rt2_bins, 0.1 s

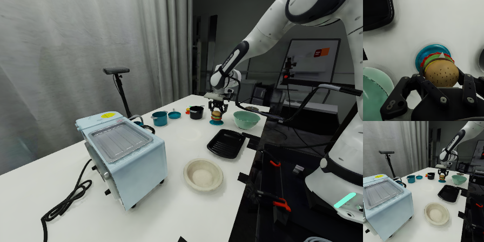R 522 -327 64, 0 1 -100, 98 -18 0, 69. Camera 294 504 451, 49 -74 -46, -85 -53 -3

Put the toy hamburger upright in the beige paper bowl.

0 127 132 143 128 128 128 173
